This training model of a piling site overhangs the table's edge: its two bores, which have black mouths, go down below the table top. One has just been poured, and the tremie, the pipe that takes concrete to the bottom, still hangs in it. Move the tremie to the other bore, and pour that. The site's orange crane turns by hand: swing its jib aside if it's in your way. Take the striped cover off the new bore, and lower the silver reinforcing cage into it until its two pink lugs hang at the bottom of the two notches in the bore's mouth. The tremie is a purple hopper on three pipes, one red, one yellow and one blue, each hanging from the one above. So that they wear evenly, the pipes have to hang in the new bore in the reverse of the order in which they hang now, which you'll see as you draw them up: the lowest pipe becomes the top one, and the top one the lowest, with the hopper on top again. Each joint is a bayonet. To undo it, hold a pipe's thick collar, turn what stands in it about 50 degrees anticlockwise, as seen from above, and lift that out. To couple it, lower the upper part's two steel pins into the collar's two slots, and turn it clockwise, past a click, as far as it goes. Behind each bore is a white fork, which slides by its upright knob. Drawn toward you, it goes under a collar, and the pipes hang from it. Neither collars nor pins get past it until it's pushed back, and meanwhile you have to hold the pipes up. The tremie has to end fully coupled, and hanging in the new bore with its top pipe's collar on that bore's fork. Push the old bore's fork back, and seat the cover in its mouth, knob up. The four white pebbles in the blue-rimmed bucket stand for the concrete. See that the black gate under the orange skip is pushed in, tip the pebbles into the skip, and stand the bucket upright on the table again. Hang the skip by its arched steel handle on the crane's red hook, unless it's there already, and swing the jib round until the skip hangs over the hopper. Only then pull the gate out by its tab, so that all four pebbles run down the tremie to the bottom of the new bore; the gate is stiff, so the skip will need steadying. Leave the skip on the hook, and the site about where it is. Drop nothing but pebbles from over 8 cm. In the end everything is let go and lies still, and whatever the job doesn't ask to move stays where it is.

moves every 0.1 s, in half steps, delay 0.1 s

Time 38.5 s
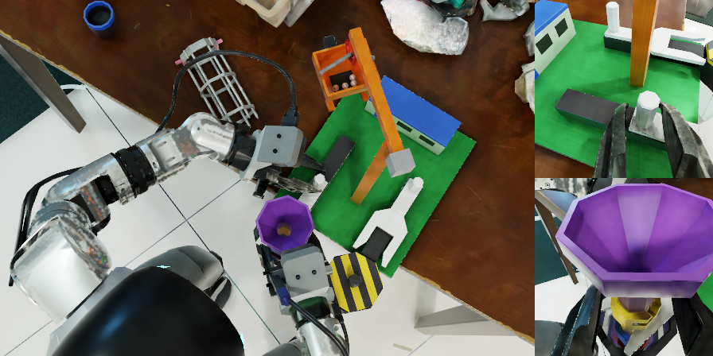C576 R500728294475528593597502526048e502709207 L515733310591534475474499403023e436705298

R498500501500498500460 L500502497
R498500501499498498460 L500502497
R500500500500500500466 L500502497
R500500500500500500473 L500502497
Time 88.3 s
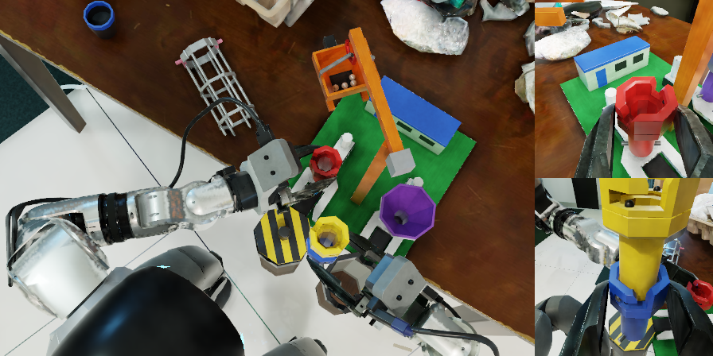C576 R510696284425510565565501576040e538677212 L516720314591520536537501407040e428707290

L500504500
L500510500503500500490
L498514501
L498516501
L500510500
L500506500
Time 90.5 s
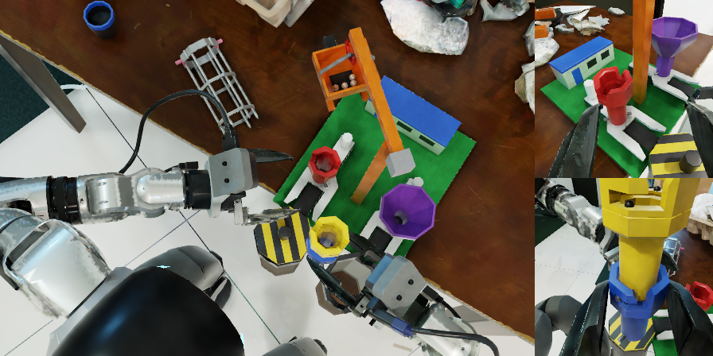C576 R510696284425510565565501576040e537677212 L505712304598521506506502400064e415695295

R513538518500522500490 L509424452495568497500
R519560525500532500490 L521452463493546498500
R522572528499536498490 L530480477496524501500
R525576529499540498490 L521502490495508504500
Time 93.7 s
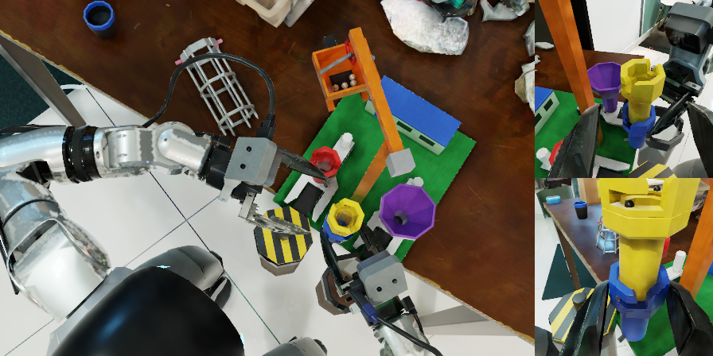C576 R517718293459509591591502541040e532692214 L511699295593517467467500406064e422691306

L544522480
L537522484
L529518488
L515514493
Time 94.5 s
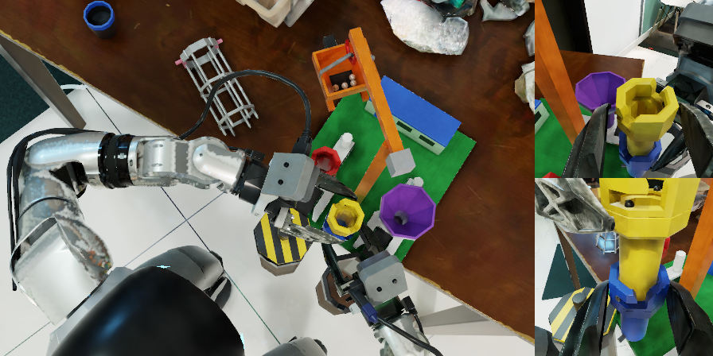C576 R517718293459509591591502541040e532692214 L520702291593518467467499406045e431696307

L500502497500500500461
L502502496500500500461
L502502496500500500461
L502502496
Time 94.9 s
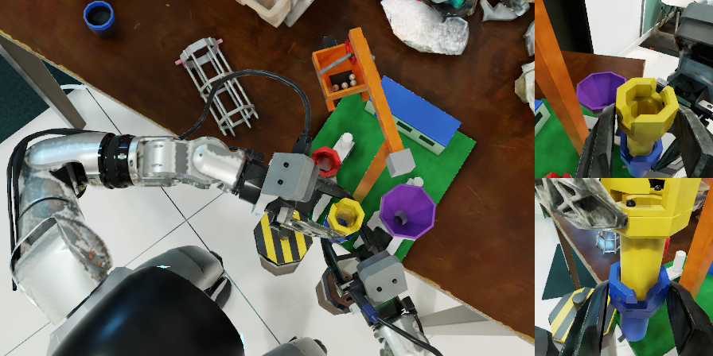C576 R517718293459509591591502541040e532692213 L520702291593518468467499406040e431696307

L500502497
L500502497
L500502497
R501500502500512500490 L500502497500490500490
R501500502500524500490 L502502499501476502490
R500498500500532500490 L500502497501468502490
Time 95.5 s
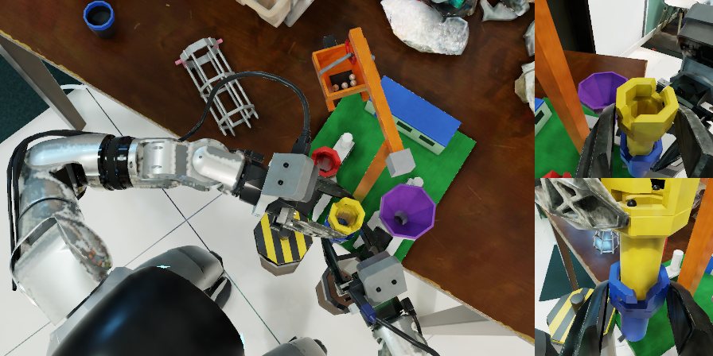C576 R517718293463509592593503537040e532692213 L520702291594518471471499404040e431697306

R501496502500534497490 L500500497501466502490
R501498502500534497490 L500500500503466500490
R500498503500534497490 L498502501503466500490
R500498503500534500490 L498502501503466500490
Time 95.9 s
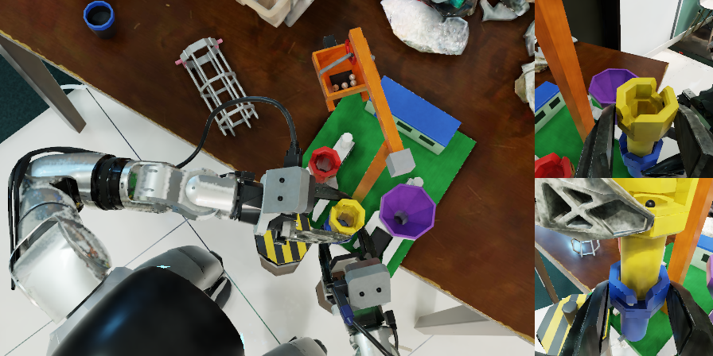C576 R518718293483510598599502517040e530693209 L521702292598519491491499400040e430700303

R498498501500532500490 L499500498503466500490
R497498500502520499490 L499502498501478502490
R496498501502508499490 L497502497501490502490
R496500501 L497488497
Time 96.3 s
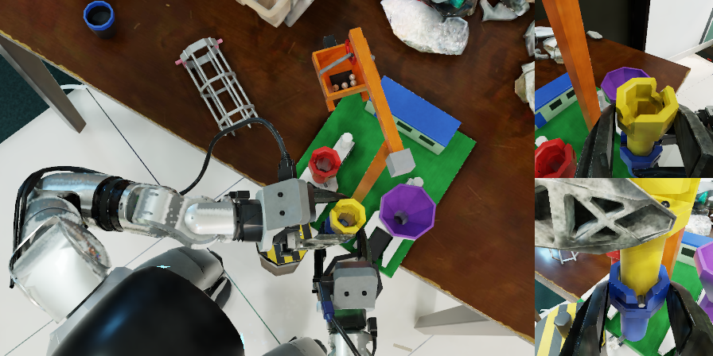C576 R518718294500510600600502500040e528694208 L521702292598519508508499400040e432703299

R494500500 L499474496
R496500501 L499462496
L499458496
R496502498 L499472496
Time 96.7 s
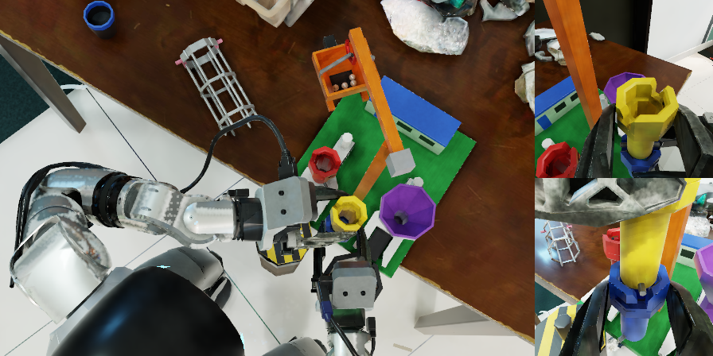C576 R518718294500509600600502500040e527695208 L521698292598519509509500400040e434703300

R496502498 L498488491
R497502500 L499496493
R497502500 L499496493
R497502500 L500498494
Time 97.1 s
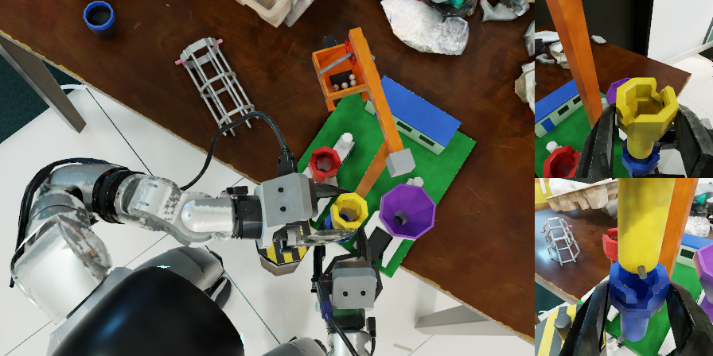C576 R518718294500509600600502500040e527695208 L521696292598520509509500400040e435703301

R497502500 L500496494
R497502500 L500496494
R497502500 L500496494
L500496494
R497502500 L500496494
L500496494
L500498494
L500496494
L500496494
L500498494
L500496494
L500496494
L500498494
L500498494
L500496494
L500498494
L500498494
L500498494
L500498494
L500496494
R512498490499488498490 L493498504502514499490
R524494482499476498490 L482500513502526499490
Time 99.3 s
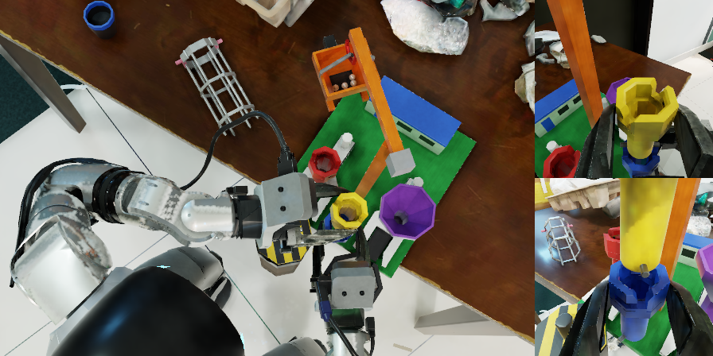C576 R518718294499510600600501501040e528694208 L520696293598520508508500400040e434702302

R535482473500464500490 L472508522499538498490
R536468471503456503490 L470508521496548495490
R519450470503452503490 L473520505496552493490
R505436472503450503490 L477532488499554493490
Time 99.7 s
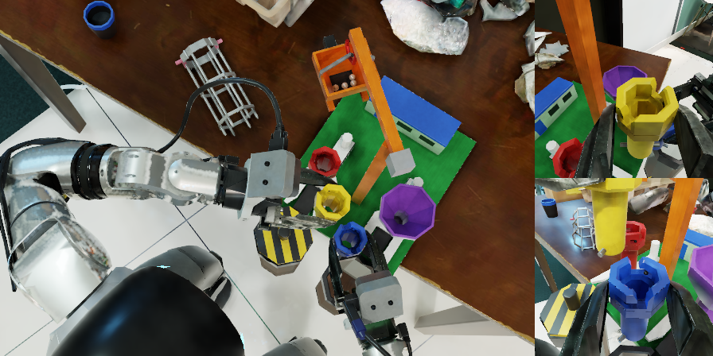C576 R521716288474512596597501526040e531687207 L515699296597521485485499401040e426696305

R492426473503450503490 L478546474500554494490
R488424474503450503490 L475556468502554499490
R488428474503450503490 L474556467502554499490
R488428474503452503490 L475554466500554500490
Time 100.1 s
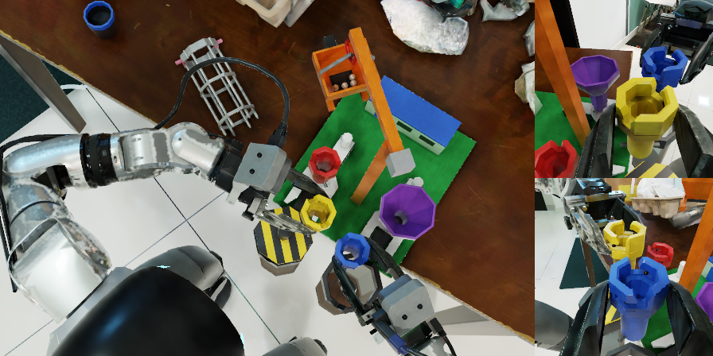C576 R519705283445511583583501556040e535679207 L511706292588518455455499411040e426696305

R493438477503460503490 L478548472500548500490
R499444480501466502490 L481544475500540500490
R489462502501482502490 L498528470500524500490
R479478518 L517514461500512500490
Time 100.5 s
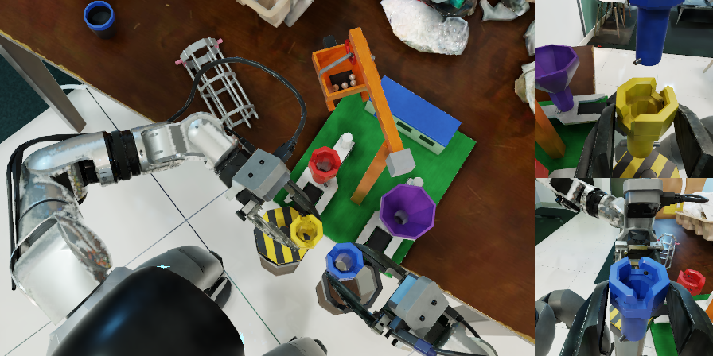C576 R515696279425510565566502575040e537675210 L508714288573517434433499426040e431698305

R471488528 L526502459
R471494528 L527500464
R486494517 L516498476
R498494510 L508500485
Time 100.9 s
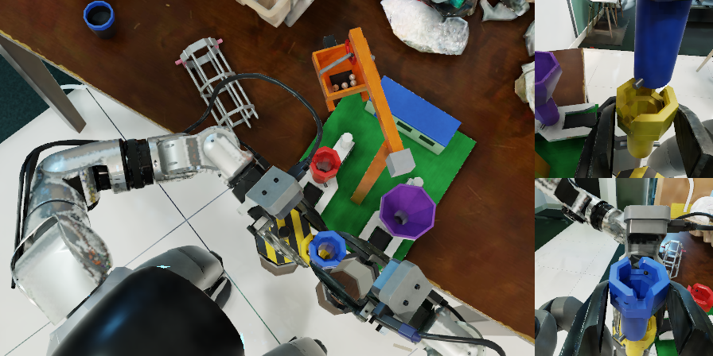C576 R510694282423509564564502577040e537676211 L512715282571517432431498428040e435700305

R505494506 L502498493
R507494505 L502496493
R507494505 L500496494
R507492505 L500496494
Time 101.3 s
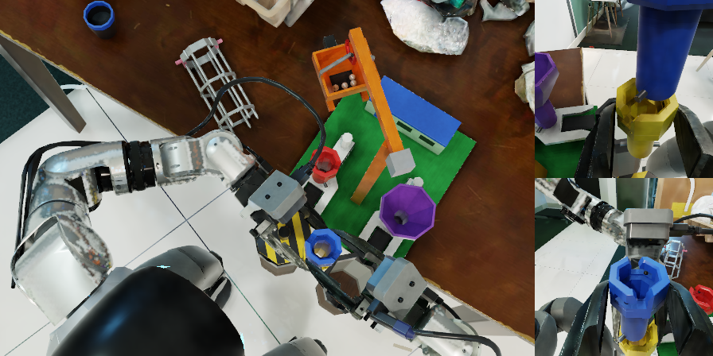C576 R509695283424510564564503577040e538676211 L512715281571518432431498428040e435700305

R507492505 L500498494
R507492505 L500498494
R507492505 L500498494
R507492505 L500498494
R507494505 L502498496
R505494503 L502496496
R505494503 L502496496
R505494503 L500498497
R505494503 L500498497
R505494503 L500498497
R505496503 L502498496
R505496503 L502498496
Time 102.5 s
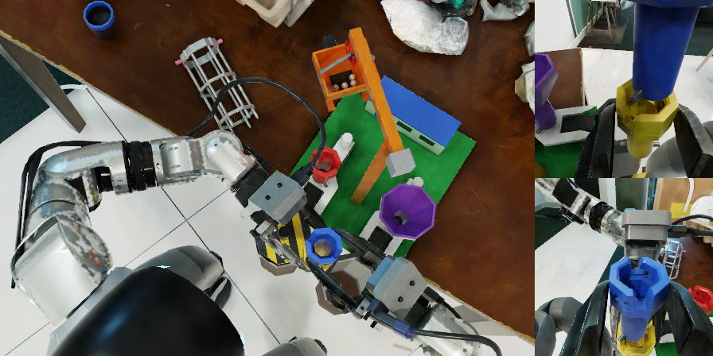C576 R509694283424510564564502576040e538676211 L512715281571518431431498428040e435700305

R504498502 L500498497
R503498500
R503498500 L502496499
R503498500 L502496499
R504498502 L500496497
R504498502
R501498502
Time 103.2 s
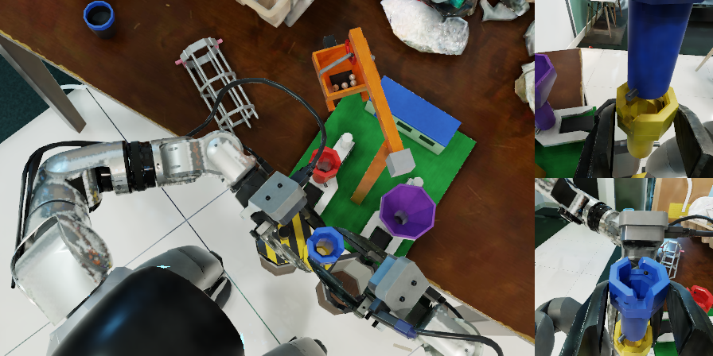C576 R510694283424510565565502576040e538676211 L512715281570518431430498428040e435700305

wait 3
R500500500500500503490
R500508500
R500518500
R500526500
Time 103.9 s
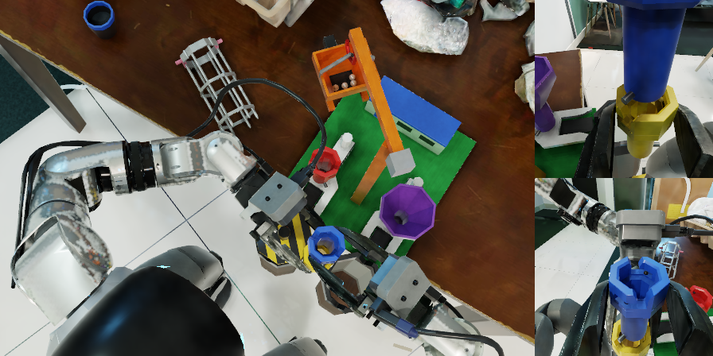C576 R510694283425508565565502576040e538676212 L512715281570517431430499428040e435700305

R497532497
R497532497
R500534497
R500528497
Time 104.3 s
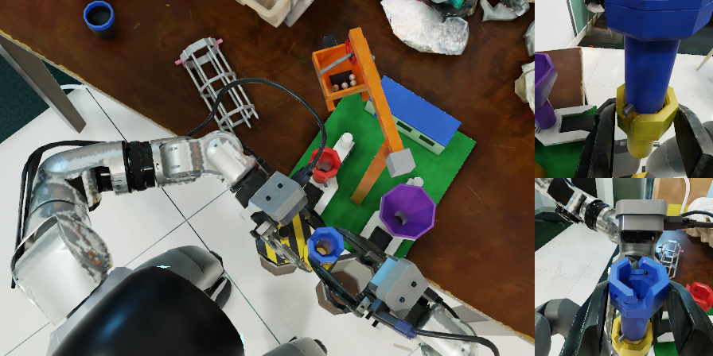C576 R510697284424507565565502576040e537679212 L512716281571518432431498428040e435700305

R499520496 L503496497
R499508498499510498490 L502498499499484498490
R499508498499522498490 L501500502499468498490
R497506500499528498490 L501498502502456499490
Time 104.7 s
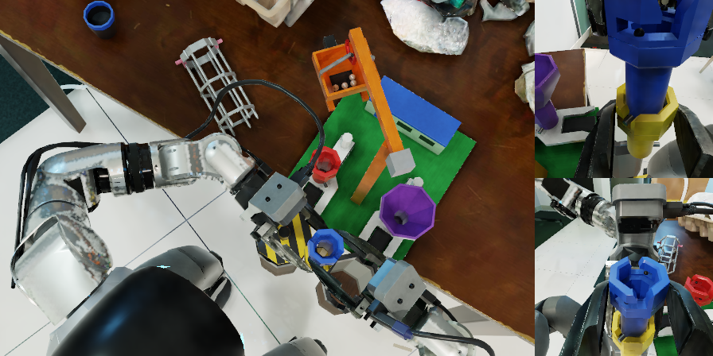C576 R510700283427508568568503573040e537679212 L512715281574517435435498424040e434700304

R498502501500528497490 L503498503504456499490
R498502501500528497490 L504496505504454499490
R500502500500530497490 L503498503503454500490
R500502500500530497490 L501498504503454500490
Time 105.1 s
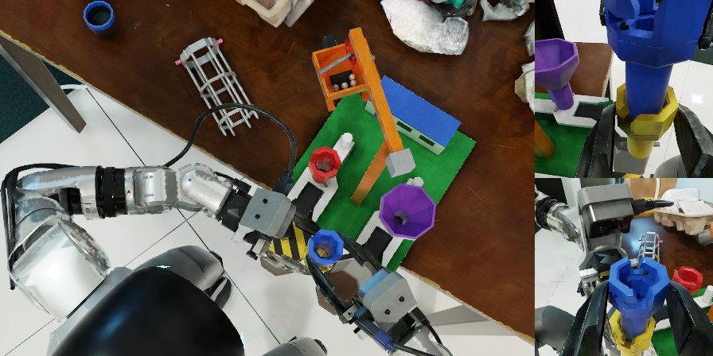C576 R510700284440508580580503559040e535677207 L513715281589518458458498409040e426702298

R498502501499530498490 L501498502503456500490
R498504501499520498490 L500500500503470500490
R500504500499510498490 L500500500504484499490
R499506498
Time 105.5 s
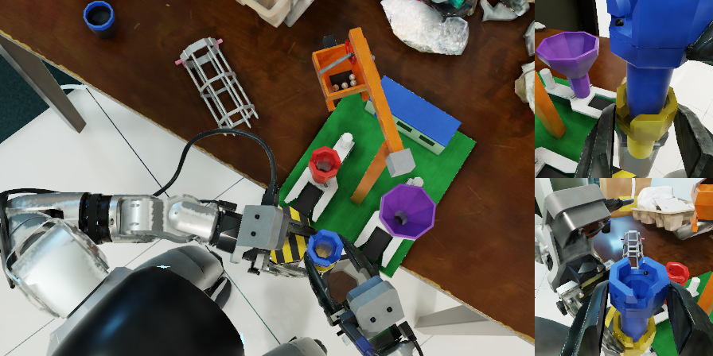C576 R510700284452509587588502548040e534674205 L513715281596518478478498403040e422703292

R500506500
R500506500
R500506500
R500506500
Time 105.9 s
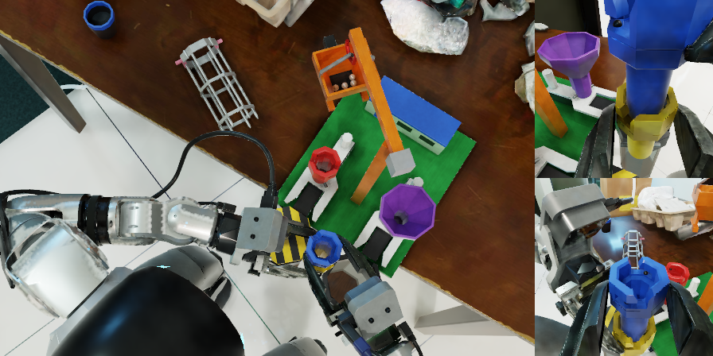C576 R510700283452509587588501548040e534674205 L513715281596518479479499402040e422703292

R500506500
R501506502
R501504502
R503504500
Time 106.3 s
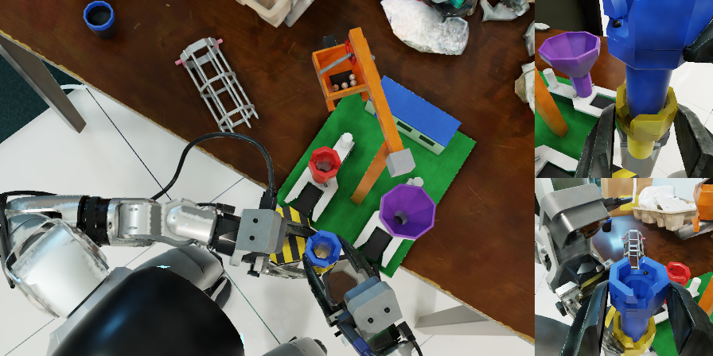C576 R510700283452510587588502548040e534674204 L513716281596518479479500402040e422703291

R501504502
R501504502
R503504500
R501504502
R501504502
R503504500
R503504500
R501504502
R501504502
R501504502
R503504500
R503504500
R503504500
R501504502
R501504502 L500502500
L501504502
L501504502500500500525
L500504500500500500525
L499502498500502500521
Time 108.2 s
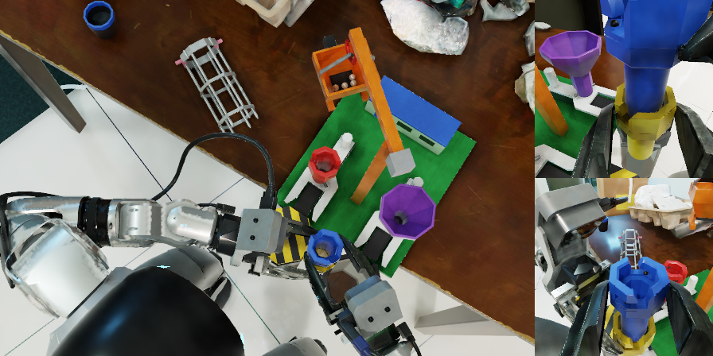C576 R511700284455510589589502545040e534674204 L513716281596518480480499402051e422703291

R493502495 L499504498
R493500495 L499506498
R497500497 L499506498
L499504498
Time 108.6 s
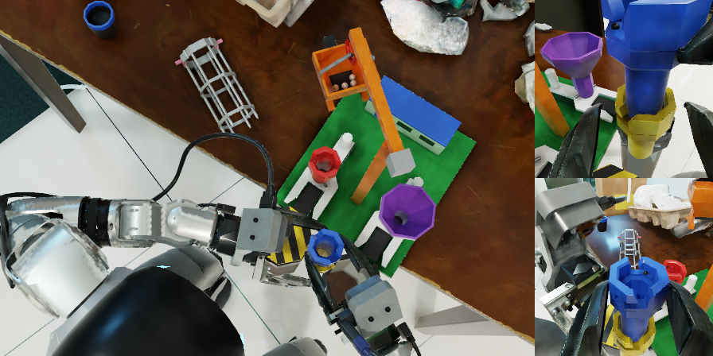C576 R511701284454510588589502546040e534675204 L513715282597517481480499402063e422703291

L470486508498500504500
L439466516498496504500
L426466540484474512500
L434472558472452514500
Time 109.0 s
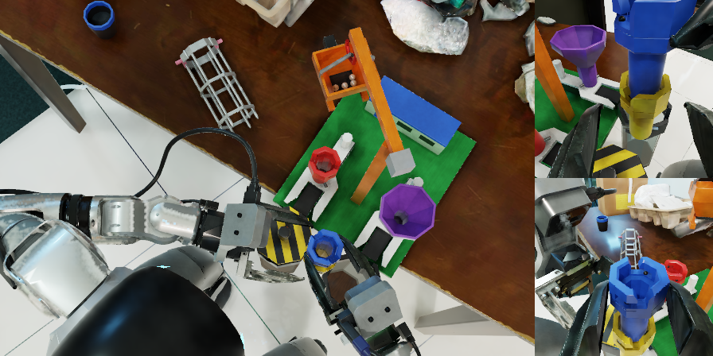C576 R511701284454510588589502546040e534674204 L506714284596521484484497401063e416699290

R522502492 L447490570463438519500
R545504485 L455504571463434522500
R575506477 L461512568463434524508
R590504472 L460520567461434526508
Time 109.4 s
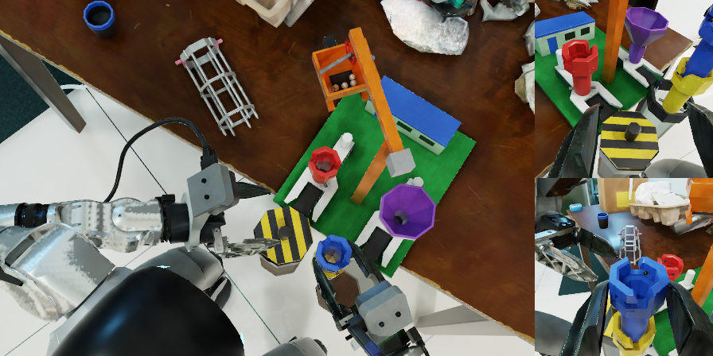C576 R514702282453511587588503547040e534674204 L497712296594531516523478405065e408693285

R601506470503500500490 L459522572457436524500
R604506468 L459524578453436519500
R604504470 L467520603447444506500e514502538
R603502469 L477514623444448493500e518496554
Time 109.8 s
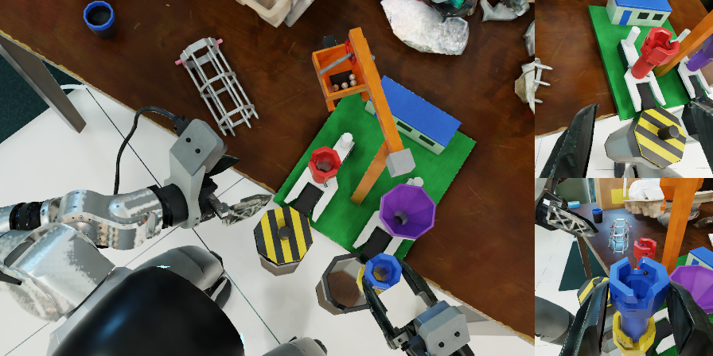C576 R530704276451510587587503549040e534675205 L491715310577549540560462430071e409695284

R585500476 L484510649440452480500
R569502479502504499490 L489504658440452470500
R543498489 L486504663439454466500
R524496495 L481502665440454465500
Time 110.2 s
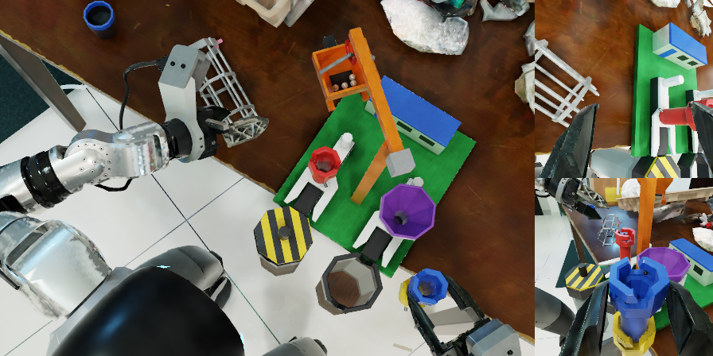C576 R542705272451509587587503549040e535679208 L489716334571555544570437466071e416696294

R513494499 L438524630436460476500
R510492502 L393548596435466493500
R510494502 L369560550436476500500
R508492501 L366558526443480502500
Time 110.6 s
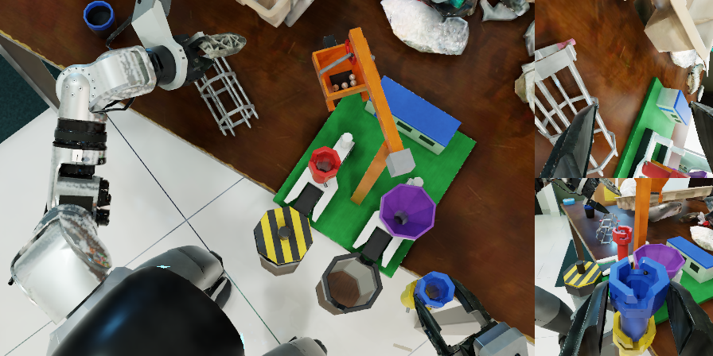C576 R543705272451509587587503549040e535680208 L479721357567562540564424511071e435704300

R508492501 L397544507459488501500
R508492503 L429528504470492499500
R508494501 L471510504485498498500
R508494501 L490500504495500497500
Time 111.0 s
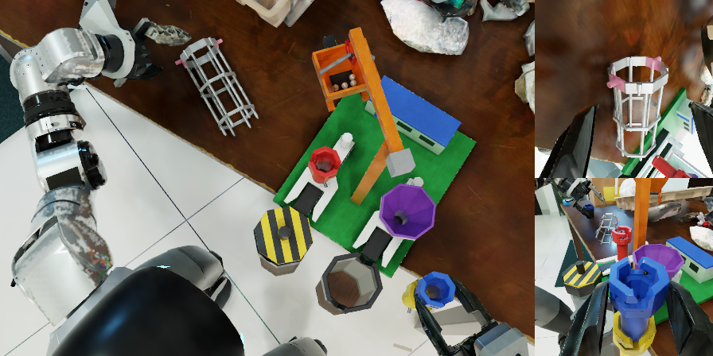C576 R543705272451509587587503549040e535680208 L461729359562573529564431535071e434698306

R507494502 L504494502
R507494502 L504488505
R510494502 L502488506
R508494501 L504488505
R508494501 L504488505
R507494502 L504488505
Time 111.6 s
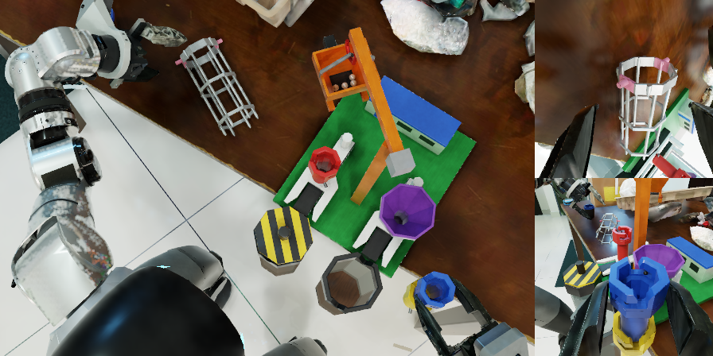C576 R543705272451509587587503549040e535680208 L461730359562573527563432537071e432697307

R510494502 L502486506
R510494502 L504486507
R508494501 L505486506
R507494502 L505486506
R507494502 L502488506
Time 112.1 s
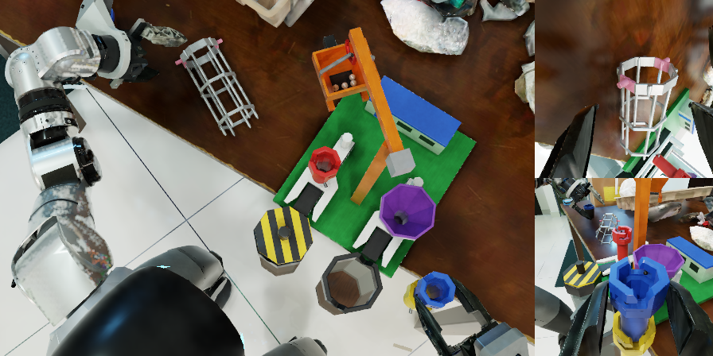C576 R543705272451509587587503549040e535680208 L461730358562573527563432537071e432697307

R507494502 L504486505
R507494502 L505486506
R507494502 L505486506
R508494501 L504486507505502496500
R508494501 L504486507505502496500
R508494501 L504486507
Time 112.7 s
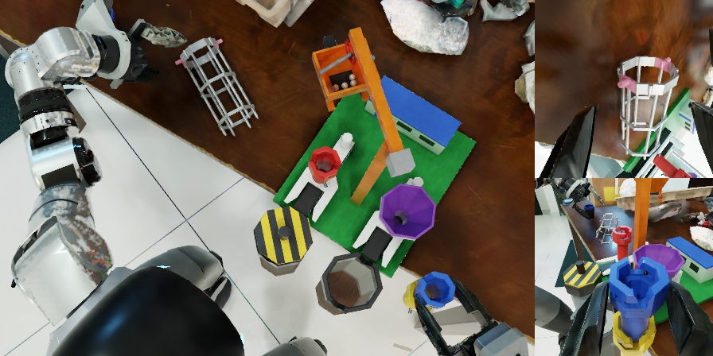C576 R543705272451509587587503549040e535680208 L461730358562573527563432537071e432697307

R507494502 L504488505
R507494502 L504488505
R508494501 L504486505
R508494501 L505486506
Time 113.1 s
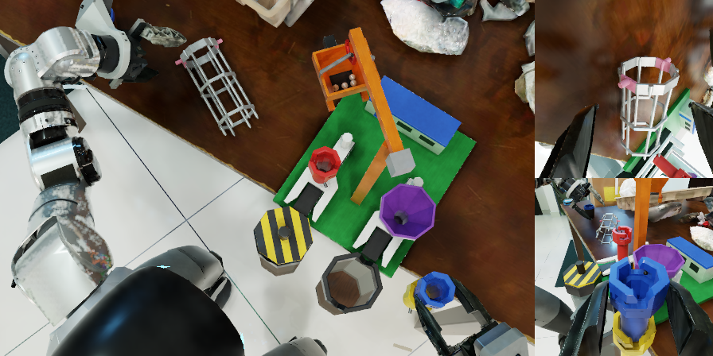C576 R543705272451509587587503549040e535680208 L460730358562574527564433537071e432697307

R508494501 L505486506505502496500
R508494501 L505486506505502496500
R510494502 L505486506505502496500
R510494502 L505486506
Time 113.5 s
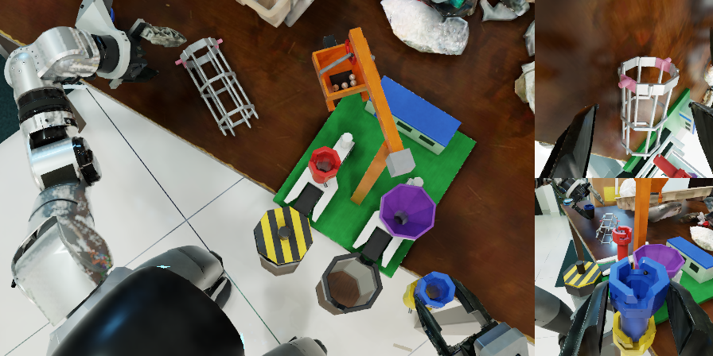C576 R543705272451509587587503549040e535680208 L460730358562574527564433537071e432697307

R507494502 L505486506
R504494502 L505486506
R504494502 L505486506
R504496502 L505486506
R504496502 L505486506
R506496500 L505486506
R504496502 L505486506
R506496500 L505486506
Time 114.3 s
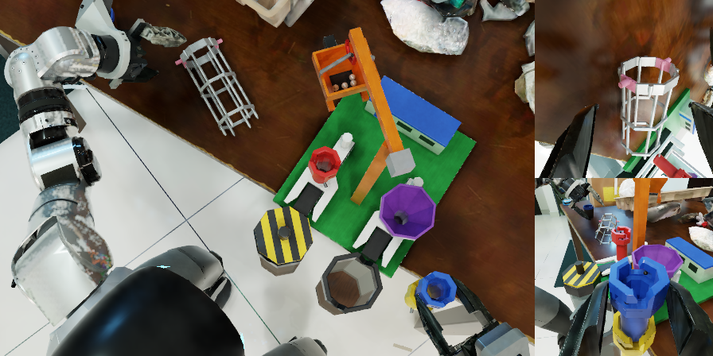C576 R544705272451509587587502549040e535680208 L460730359562574527564432537071e432697307

R507496502 L507488505
R506496500 L505492503
R506496500 L503494503
R504494502 L503496503
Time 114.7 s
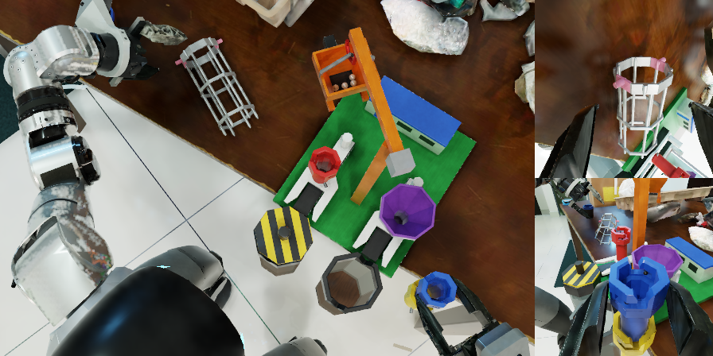C576 R544705272451509587587502549040e535680208 L461729359563572528563431536071e432697307

R504496502 L501496502
R504496502
R504496502
R504496502 L501496502
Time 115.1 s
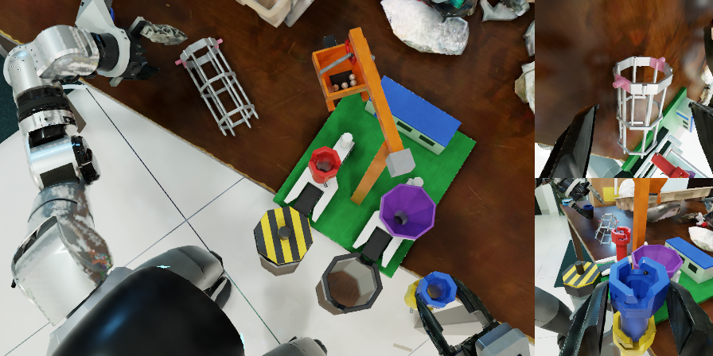C576 R544705272451509587587502549040e535679208 L461729359563572528563431536071e432697307

R504496502 L501496502
R504496502 L501498502
R504496502 L503498503
R504496502 L501498502
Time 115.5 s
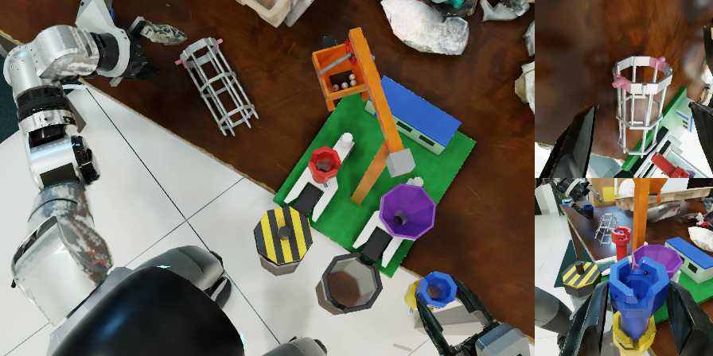C576 R544705272451509587587502549040e535679208 L461729359563572528563431536071e432697307

R504498502
hold
hold
hold
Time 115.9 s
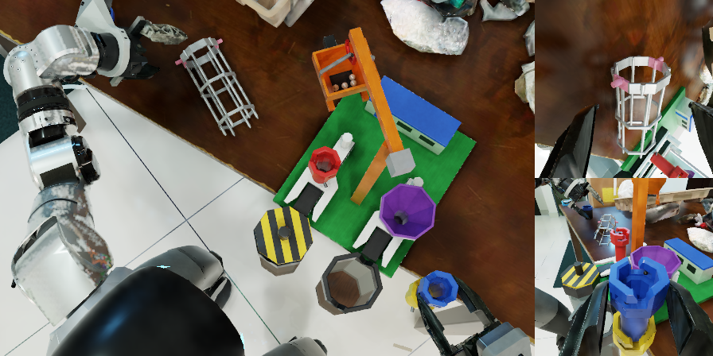C576 R544704272452509587587502549040e535679209 L461729359564572528563431536071e432697307

hold
L518516506
L536534511
L544550514
L545556512
L538550510498502504500
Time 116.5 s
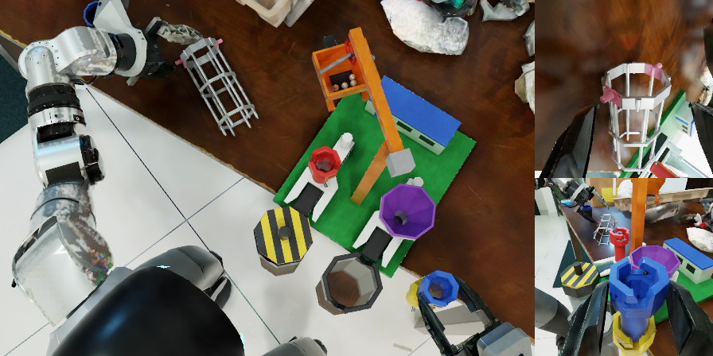C576 R544704272452509587588502548040e535679209 L467733361565571528562430534071e434696308

L529542509
L514528504
L504516502
L496510498498498504460
